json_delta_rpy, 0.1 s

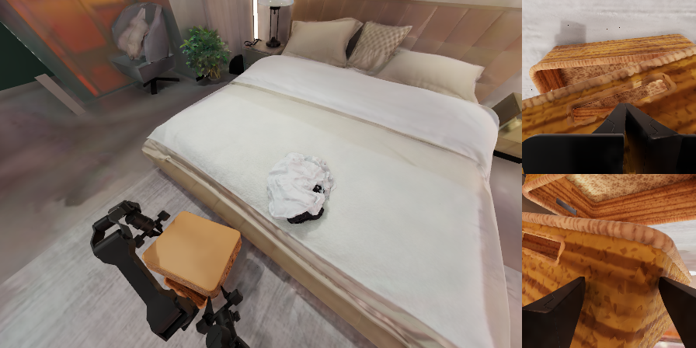R 69 230 307, 28 84 -45, -95 29 -5, 58. L 78 641 313, 2 -35 -94, 100 8 0, 0. Camera 238 92 1154, 45 34 -82, 59 -81 -1

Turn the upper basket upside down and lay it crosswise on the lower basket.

{"right": {"position": {"x": -0.6, "y": -0.1, "z": -0.9}, "grip": 0.65}, "left": {"position": {"x": 0.1, "y": -0.4, "z": -3.3}}}
